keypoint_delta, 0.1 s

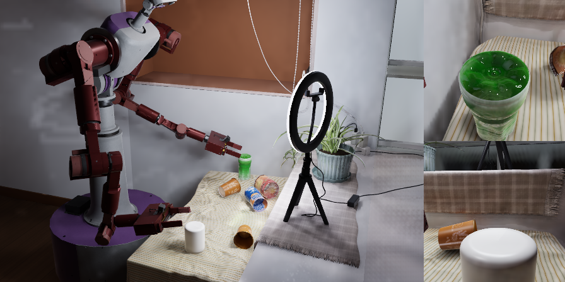R -104 825 1470, 95 -21 -24, -24 0 -97, 92. L 129 817 2096, 93 35 -10, -11 0 -99, 92. Camera 957, 0 34 94, 100 0 0

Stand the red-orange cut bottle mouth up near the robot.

R499502500499501501499500501 L502498498499503501501501492
